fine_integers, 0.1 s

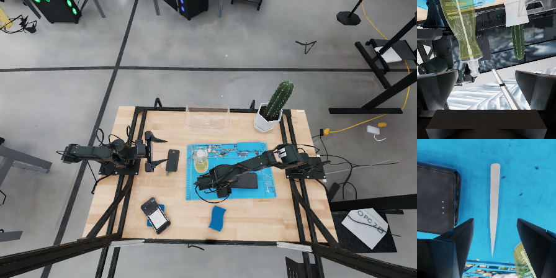R -73 -28 40, 18 4 -98, -19 98 1, 46. L 21 221 188, 13 -99 -6, 97 11 20, 80. Camera -247 24 929, 41 0 -91, 2 -100 1
-7262,-2841,3966,-2842,29389,363,4613,2078,22150,18760,12571,11748,-9421,7980

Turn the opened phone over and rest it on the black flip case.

-8407,-3186,6083,-2312,29910,961,4986,334,22713,18111,13553,11844,-8911,7980
